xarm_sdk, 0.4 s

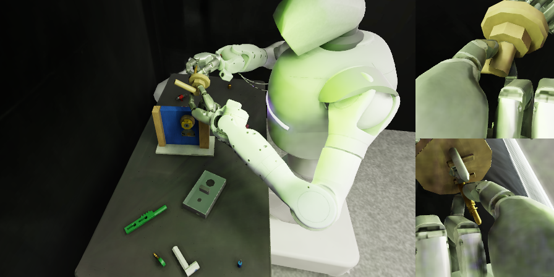R 452 -59 357, 21 98 -2, -95 21 24, 6, tips -45 -84 193, -43 -96 192, -29 -73 101, -9 -76 96, 11 -84 87. L 441 -5 328, 23 -87 44, 42 -32 -85, 19, tips -43 83 193, -44 111 194, -23 80 98, -2 81 92, 15 86 84. Camera 364 727 826, 4 -70 -72, -100 -5 0
right.set_servo_cartesian([451.7, -58.8, 356.7, 93.9, 75.9, 171.5])
right.set_gripper_position(56)
right.move_thumb(-45.3, -83.6, 193.0)
right.move_index(-43.4, -95.7, 192.1)
right.move_middle(-29.1, -73.4, 100.8)
right.move_ring(-8.9, -76.5, 95.9)
right.move_little(10.6, -84.5, 87.0)
left.set_servo_cartesian([441.3, -5.4, 328.0, -62.8, 17.3, -156.7])
left.set_gripper_position(166)
left.move_thumb(-42.6, 82.6, 193.3)
left.move_index(-43.6, 111.3, 193.7)
left.move_middle(-23.1, 79.9, 98.1)
left.move_ring(-2.3, 81.1, 92.4)
left.move_little(14.9, 85.8, 84.0)

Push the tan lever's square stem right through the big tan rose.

right.set_servo_cartesian([452.1, -58.5, 356.2, 94.7, 75.6, 172.3])
right.set_gripper_position(216)
right.move_thumb(-48.9, -76.0, 197.0)
right.move_index(-45.6, -101.6, 195.1)
left.set_servo_cartesian([440.3, -6.2, 328.5, -62.6, 17.3, -156.9])
left.set_gripper_position(0)
left.move_thumb(-42.6, 82.4, 193.4)
left.move_index(-43.5, 110.9, 193.5)
left.move_middle(-23.1, 80.0, 98.0)
